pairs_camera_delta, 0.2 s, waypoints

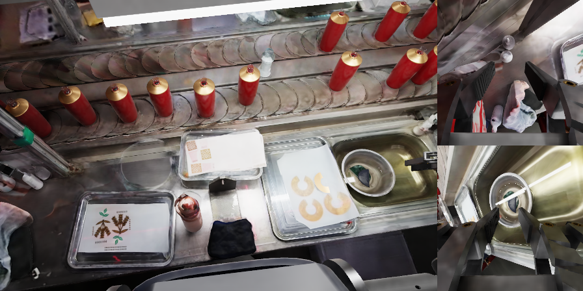R 693 71 1013, -55 22 81, 79 46 41, 35. L -673 88 923, 5 40 91, 92 34 -20, 53. Camera 1171, 0 -44 -90

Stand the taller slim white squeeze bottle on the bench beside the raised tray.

R: position x=+0 y=+0 z=+0 grip=+2 | L: position x=-7 y=+0 z=+16 rotation rx=+2.6 ry=+3.1 rz=+3.6 grip=-1
